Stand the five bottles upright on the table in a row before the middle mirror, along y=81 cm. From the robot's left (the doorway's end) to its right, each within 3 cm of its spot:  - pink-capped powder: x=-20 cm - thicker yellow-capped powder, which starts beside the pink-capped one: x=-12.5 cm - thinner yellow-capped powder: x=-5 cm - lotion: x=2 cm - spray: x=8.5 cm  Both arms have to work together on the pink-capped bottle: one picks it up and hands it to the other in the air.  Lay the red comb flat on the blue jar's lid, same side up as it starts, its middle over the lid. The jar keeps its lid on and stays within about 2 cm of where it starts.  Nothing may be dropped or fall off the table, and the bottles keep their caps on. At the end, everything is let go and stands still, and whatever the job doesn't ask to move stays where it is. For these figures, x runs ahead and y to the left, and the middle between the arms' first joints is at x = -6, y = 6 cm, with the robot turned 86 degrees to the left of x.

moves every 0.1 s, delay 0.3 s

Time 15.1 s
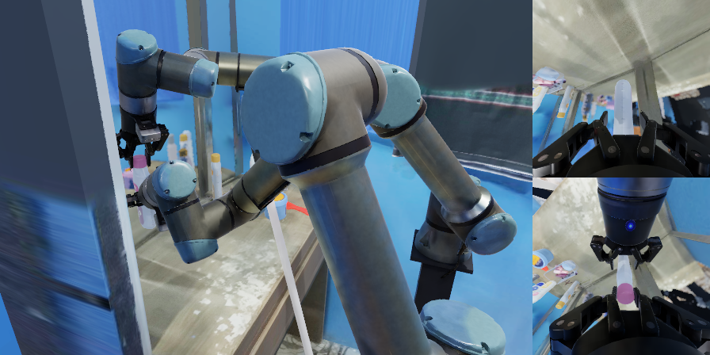C524 R421591470477591536416500445036 L422615470453550573416500446058

L500500500500500500461
R501501499500500500524 L500500500500500500461
R501501499500500500524
R501501499500500500524
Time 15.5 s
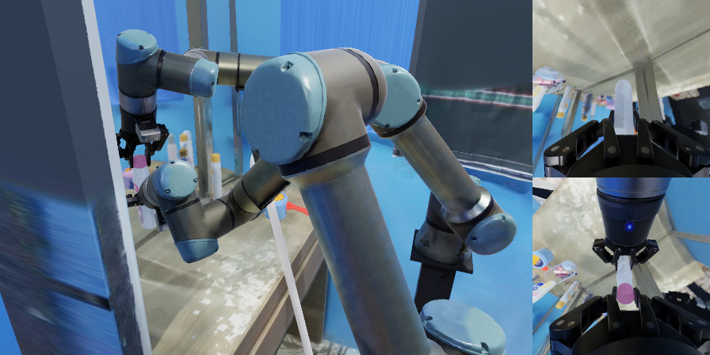C524 R421591470477591536416500445036 L422615470453550572416500445039

R500500500500500500519
R501495499500500500506 L499505498
R501490498 L499510496500499500490
R502485497 L498514494500498500490
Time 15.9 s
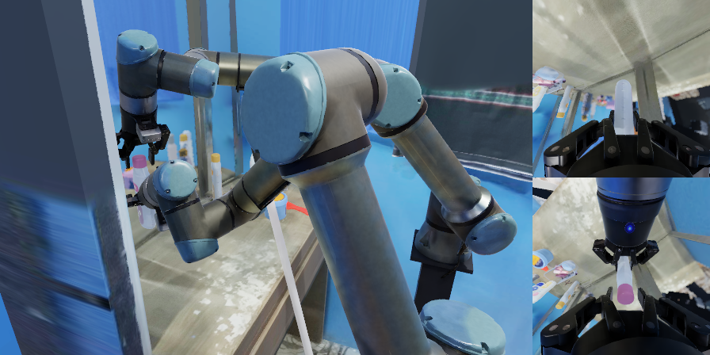C524 R421591470477591536416500445057 L422615470453550572416500445039

R502485498 L498515493500497500490
R504487501500499500500 L496514492500497500490
R505487503500498500500 L496514491500496500490
R507491507500496500500 L495512490500496500490
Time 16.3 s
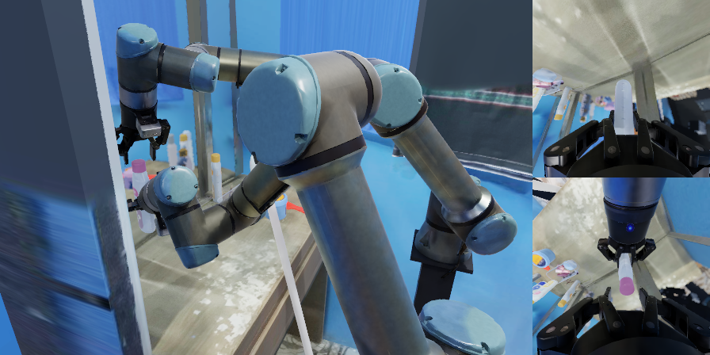C524 R422587469477591536416500445060 L421618469452550572417500444039

R508495510500495500500 L496512490500496500490
R509499512500494500500 L495512490500496500490
R509500512500494500500 L495513490500496500490
R508502513500494500500 L495512490500496500490
